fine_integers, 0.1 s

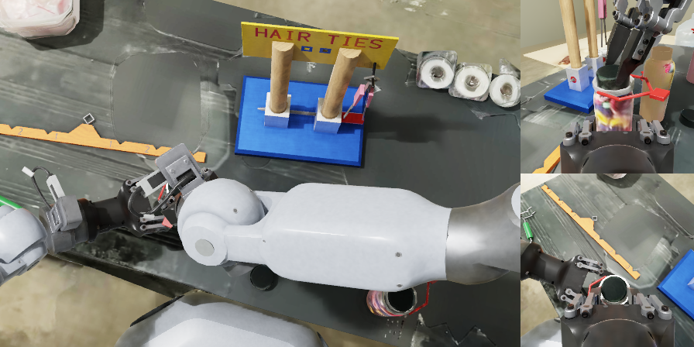R 326 146 162, 26 34 -90, 79 -61 0, 41. L 332 142 77, 52 -74 -42, -82 -57 0, 52. Camera 165 -23 1134, 21 6 -98, 26 -97 0
32624,14615,16230,-25935,-12771,-5807,4057,33245,14215,7717,20356,-10648,12988,5184

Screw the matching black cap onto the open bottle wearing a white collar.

32490,14655,16138,-26988,-11003,-6021,0,33242,14209,7717,20356,-10648,12988,1166
